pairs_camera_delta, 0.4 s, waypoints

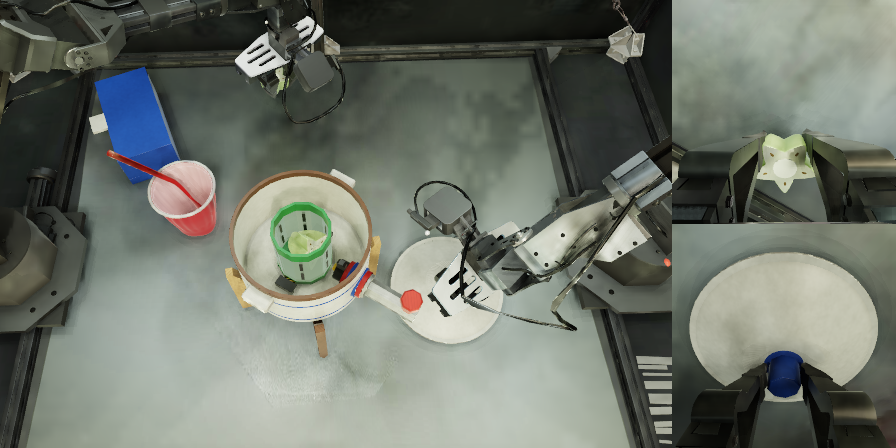R 168 81 776, -22 19 96, -76 58 -29, 25. L -98 -243 940, -4 46 89, -74 58 -33, 27. Camera 778, 0 -44 -90

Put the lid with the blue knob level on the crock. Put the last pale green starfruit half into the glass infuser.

R: position x=+0 y=+0 z=+0 rotation rx=+0.0 ry=+0.1 rz=+0.0 grip=-25 | L: position x=+21 y=+30 z=-178 rotation rx=+6.4 ry=+4.1 rz=+17.5 grip=-27
